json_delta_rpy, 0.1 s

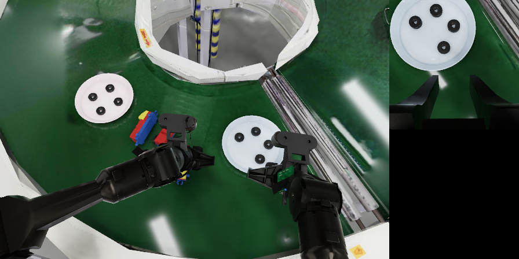R 397 -245 111, 44 7 -90, 10 -99 -3, 37. L 396 -11 76, 44 5 -90, -15 99 -2, 53. Camera 168 -115 748, 41 13 -90, 27 -96 -1

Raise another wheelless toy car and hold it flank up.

{"right": {"rotation": {"roll": 0.0, "pitch": 0.0, "yaw": 0.2}, "grip": 0.44}, "left": {"position": {"x": 0.1, "y": -0.3, "z": 0.2}, "rotation": {"roll": 0.1, "pitch": -0.1, "yaw": -0.1}, "grip": 0.62}}
